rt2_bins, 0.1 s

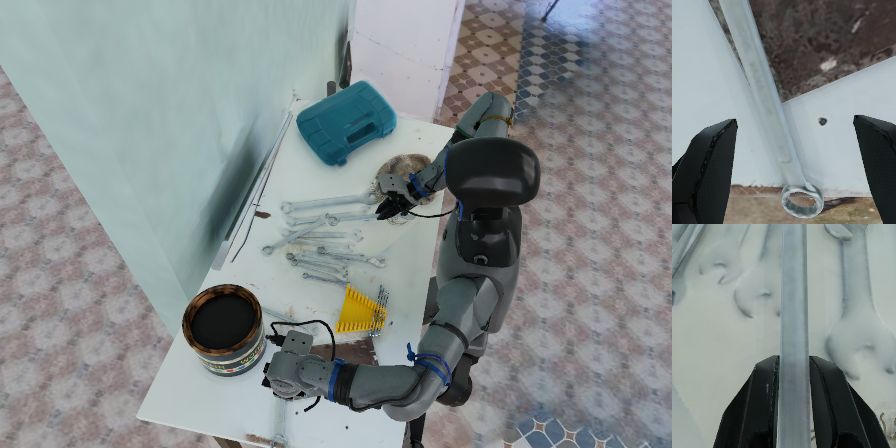R 200 -193 49, 67 27 -69, 39 -92 2, 14. L 285 278 63, 8 -15 -98, -100 1 -9, 54. Camera 121 562 980, 15 -59 -79, -97 -24 0

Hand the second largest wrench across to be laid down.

0 128 128 128 128 128 128 255 128 128 128 128 128 127 85
